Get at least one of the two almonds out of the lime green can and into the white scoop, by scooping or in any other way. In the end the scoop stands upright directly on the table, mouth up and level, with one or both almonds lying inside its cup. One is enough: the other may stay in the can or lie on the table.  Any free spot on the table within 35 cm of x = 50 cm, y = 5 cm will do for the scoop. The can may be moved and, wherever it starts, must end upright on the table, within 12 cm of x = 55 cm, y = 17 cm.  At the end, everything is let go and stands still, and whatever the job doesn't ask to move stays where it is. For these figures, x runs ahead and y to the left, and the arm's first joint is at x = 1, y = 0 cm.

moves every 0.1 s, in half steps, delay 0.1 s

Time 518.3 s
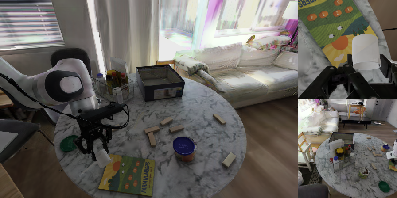C535 R456622331519591463434484427045e384478299

R474492561522492532490
R479492571524492532490
R478496581527490535490
R482498568521492529490
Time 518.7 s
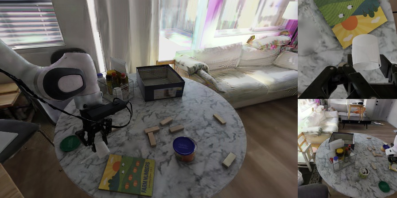C535 R454621341506597476438485423045e385478299

R484500576524490532490
R479504586527490537490
R479504571521490533490
R479502577523490536490
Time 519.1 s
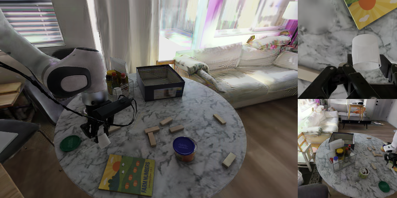C535 R453621350496599487441487420045e387479301

R474500586525488541490
R475498572521490533490
R476498582523488536490
R471498591528488540490
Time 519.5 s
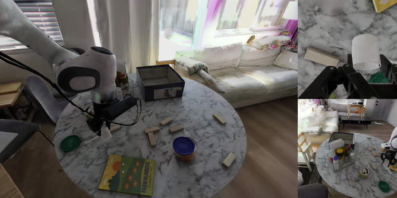C535 R452622361481598498446488417045e392482305

R470496579523490536490
R472496588527488537490
R471494598532488541490
R471494583527490535490
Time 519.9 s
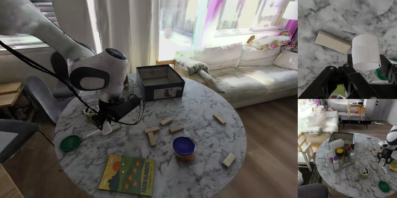C535 R450622371467594508449490414045e397486308

R473496592530488538490
R470498600532488541490
R473496586529488536490
R476512581530490534490
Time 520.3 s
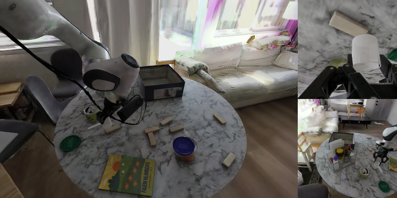C535 R449623380454587517453492412045e404491311

R475522570530490534490
R474526567530490534490
R477520558525490528490
R479516548522492523490
